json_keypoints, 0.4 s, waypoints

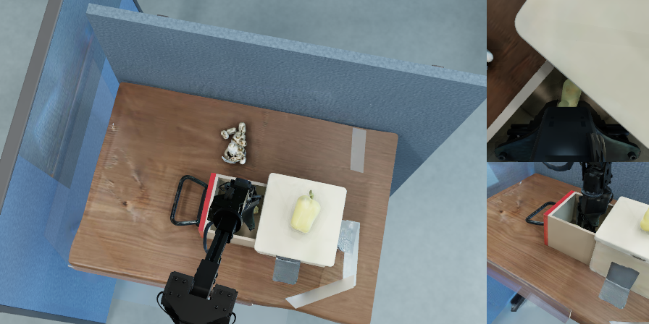R 346 -16 36, 2 0 -100, -70 -71 -2, 23. Camera 100 -92 1372, 25 7 -97, 26 -97 0
{"arm": {"points": [342.6, -15.3, 155.5, 360.6, -0.4, 35.9, 330.4, -30.8, 35.2]}}

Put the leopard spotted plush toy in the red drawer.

{"arm": {"points": [341.9, -14.8, 185.8, 367.2, 8.3, 66.2, 321.0, -38.3, 65.5]}}
